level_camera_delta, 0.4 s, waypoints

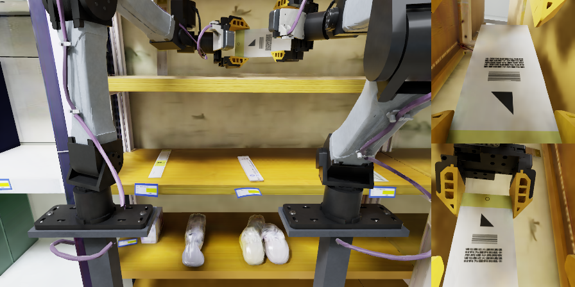R 153 -86 677, -66 -1 75, 0 -100 -2, 92. L 83 -63 750, 100 3 6, -2 99 -11, 73. Camera 293, 0 29 96, 100 0 0

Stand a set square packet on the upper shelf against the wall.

R504509468494537502501 L499496499449500496494
